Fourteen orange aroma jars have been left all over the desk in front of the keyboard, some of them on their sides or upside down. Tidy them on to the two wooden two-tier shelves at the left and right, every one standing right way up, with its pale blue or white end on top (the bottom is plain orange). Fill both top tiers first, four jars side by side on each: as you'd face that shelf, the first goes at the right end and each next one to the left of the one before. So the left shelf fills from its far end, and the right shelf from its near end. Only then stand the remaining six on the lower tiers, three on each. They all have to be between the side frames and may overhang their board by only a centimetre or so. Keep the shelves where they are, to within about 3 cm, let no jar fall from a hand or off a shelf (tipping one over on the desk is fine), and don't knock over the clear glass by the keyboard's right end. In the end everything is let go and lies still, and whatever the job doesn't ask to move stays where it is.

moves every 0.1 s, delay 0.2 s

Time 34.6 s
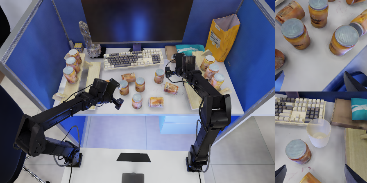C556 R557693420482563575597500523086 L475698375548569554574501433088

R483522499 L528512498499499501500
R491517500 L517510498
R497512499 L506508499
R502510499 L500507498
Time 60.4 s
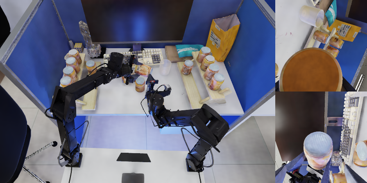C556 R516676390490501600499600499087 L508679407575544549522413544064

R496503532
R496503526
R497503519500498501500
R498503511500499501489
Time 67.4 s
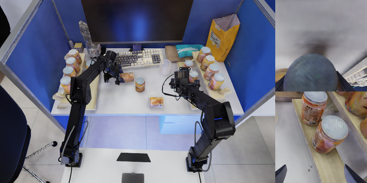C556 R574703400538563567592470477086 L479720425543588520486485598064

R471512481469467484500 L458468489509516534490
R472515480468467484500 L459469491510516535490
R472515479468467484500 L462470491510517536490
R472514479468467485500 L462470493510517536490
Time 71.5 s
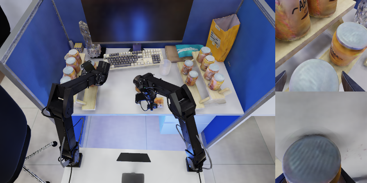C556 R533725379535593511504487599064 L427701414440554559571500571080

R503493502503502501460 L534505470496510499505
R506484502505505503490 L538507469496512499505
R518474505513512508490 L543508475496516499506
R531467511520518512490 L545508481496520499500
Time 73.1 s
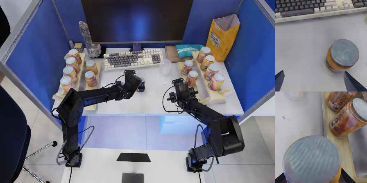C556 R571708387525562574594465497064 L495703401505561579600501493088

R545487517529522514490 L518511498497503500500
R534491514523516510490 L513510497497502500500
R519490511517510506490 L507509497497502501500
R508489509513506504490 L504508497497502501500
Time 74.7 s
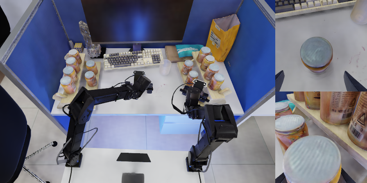C556 R591707395545536582588500452064 L506707401509563577599501488088

hold
hold
R499505499 L501506507
R499510498 L503513515
R499513497 L504517522
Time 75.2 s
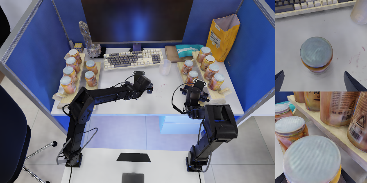C556 R591707395545535582588500452064 L506707401509563577599500488088

R499513497 L503516526
R499507498499500500517 L503511521
R499504498499500500517 L503508515
R499504498499500500513 L503502510501500500489
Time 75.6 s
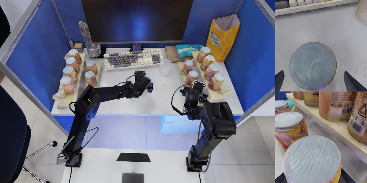C556 R592709395545535582588501452065 L507715408509564577599501488088

R498509496497499500500 L503499506501500500489
R495507490496499500500 L501498503500500500460
R492506483495499500500 L500498502500500500460
R485503472496500500500 L500498501500501500460
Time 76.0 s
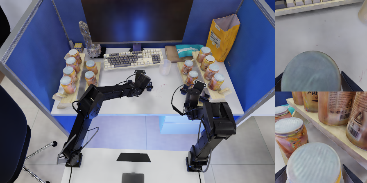C556 R592708395546532583587502451079 L507717412509563577599501488071

R481504462495500500500 L500498500500501500460
R481503462495500500500 L498489499500499500460
R484502465495501500500 L495481499501498500490
R489501473495501500500 L478476495501494500490
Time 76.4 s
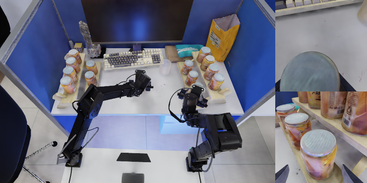C556 R585705385545532583588502452079 L507717412509563577599501488064

R494500479495501499500 L464469494502490498490
R498502486495500499500 L446467492503484498490
R499505491495500499500 L433470491504478499490
R499509494495500499500 L428474488504474500490
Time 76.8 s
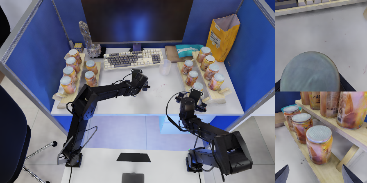C556 R581700377545532583587503451079 L499711408504566575600501493064

R500509496495499499500 L428476487503473500490
R500508497496499499500 L428477486503472500490
R499508497496499499500 L426479485503471501490
R499509498496499499500 L425482483503472502490
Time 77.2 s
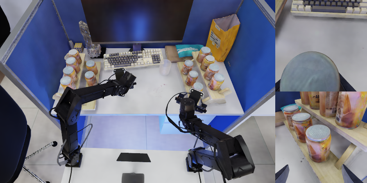C556 R581700376546532583587502451079 L474704402483566574598501522064

R500509497496499499500 L425484482503473502490
R500507498497499499500 L428489483503476502490
R499505499 L430493485503479502490
R499502500 L446499489503484503490
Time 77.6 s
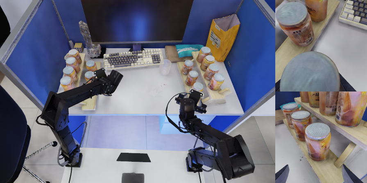C556 R581701375546534582587501451079 L451700396463566565587501549064

L462502492503489503490
L480502497504494503490
L490499500504496502490
L493495502504497502490
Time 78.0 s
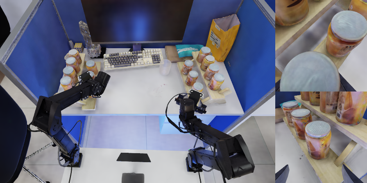C556 R581702375545535582588501452079 L430702390449566556575502566064

L493494502503497502490
L494494501503497502490
L495494501503498502490
L495494501503498503490
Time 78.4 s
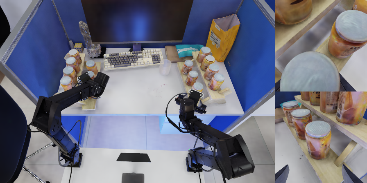C556 R581702375545535582588501452079 L430703390449566556575501567064

L495494501503498503490
L495494501502498502490
L497495500
L498497500
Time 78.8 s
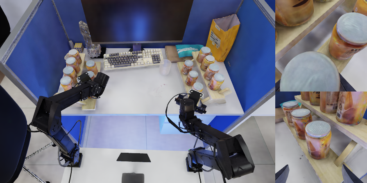C556 R581702375545535582588500452079 L429703391448564556574501567064

L499498500
hold
hold
hold
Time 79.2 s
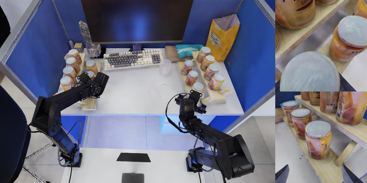C556 R581702375545535582588500452079 L428702391447563556573501568064

hold
L500505500
L500510500
L501512500
L501512499
L501507500500500500518
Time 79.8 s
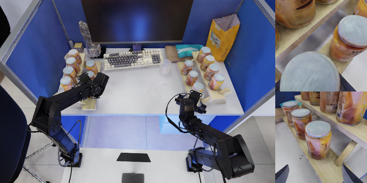C556 R581702375545535582588500452079 L428703391447563556573501568064

L501504500500500500518
L501503499500500500515
L504505498
L510502492498502499500
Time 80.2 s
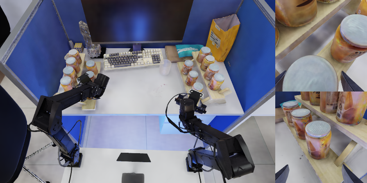C556 R581702375545535582588500452079 L428704391445562557572501569079

L515498485497502499500
L525494473497501498500
L531494464497501498500
L526493466496500499500
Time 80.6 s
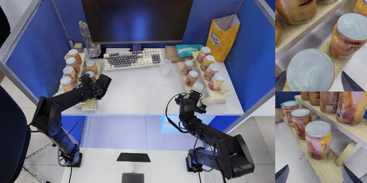C556 R581702375545535582588500452079 L431701388445561558573500569080

L517492474496499499500
L506486485497499500500
L501483491496500500500
L499487495497500500500
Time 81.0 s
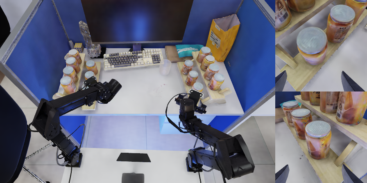C556 R581702375545535582588500452079 L441695379447561558573500568080

L499495495496500500500
L500502495495501500500
L501505496496501500500
L501507496496501500500
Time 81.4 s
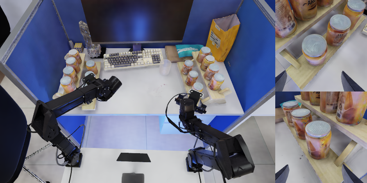C556 R581702375545535582588500452079 L441689378446561558573499569080

L501507496496501499500
L501507496496501499500
L501507496496501499500
L501507496496501499500
L501505497
L500503498
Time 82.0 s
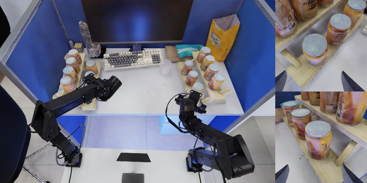C556 R581702375545535582588500452079 L441689378446562557573500568080

L500502499
hold
hold
hold
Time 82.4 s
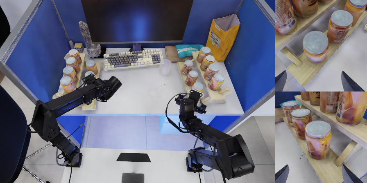C556 R581702375545535582588500452079 L441690377447563556573501568080

hold
hold
hold
hold
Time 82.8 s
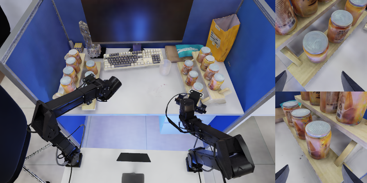C556 R581702375545535582588500452079 L441690377447563556573501568080

hold
hold
hold
hold
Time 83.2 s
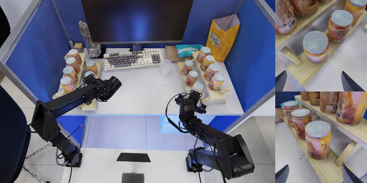C556 R581702375545535582588500452079 L441690377447563556573501568080

hold
hold
hold
hold
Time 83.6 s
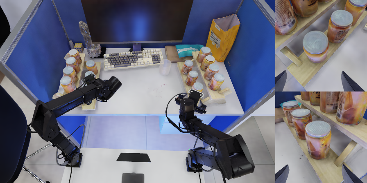C556 R581702375545535582588500452079 L441690377447563556573501568080

done
